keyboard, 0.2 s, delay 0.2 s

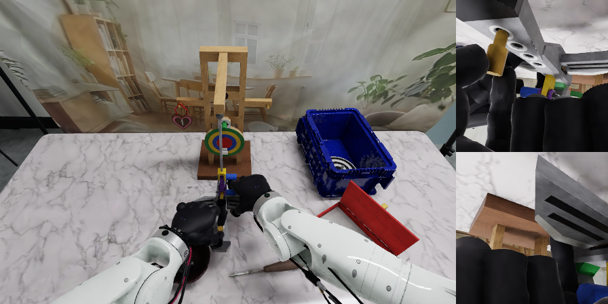R 25 629 388, -51 86 5, 0 6 -100, 46, tips -26 -125 202, -13 -181 197, -30 -138 94, -13 -137 83, 2 -129 80. L -13 577 278, 69 72 -1, -1 3 100, 13, tips -27 156 182, -17 164 175, -29 139 86, -18 136 76, 1 131 70. Camera 708, 0 73 68, 100 0 0

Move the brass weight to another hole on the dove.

R> x46 L> d1 w7 i1 j1 x13
